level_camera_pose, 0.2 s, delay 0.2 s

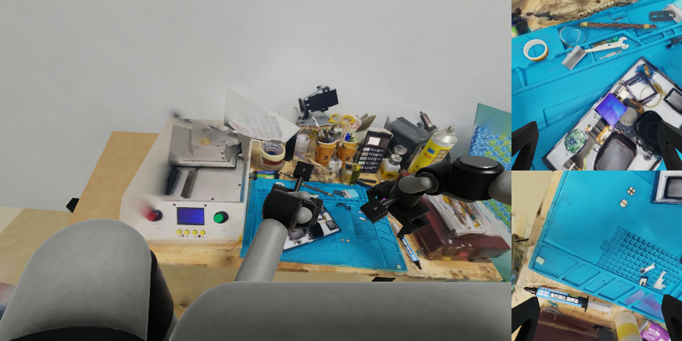R 342 521 332, -1 100 -1, -41 0 91, 89. L 117 537 399, 29 74 61, 90 0 -43, 89. Base. Camera 652, 0 71 70, 100 0 0
R586630333499600499459500591089 L529634350529574561590500457089 B500500500

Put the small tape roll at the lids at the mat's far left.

R586630333499600500459500591089 B517499505
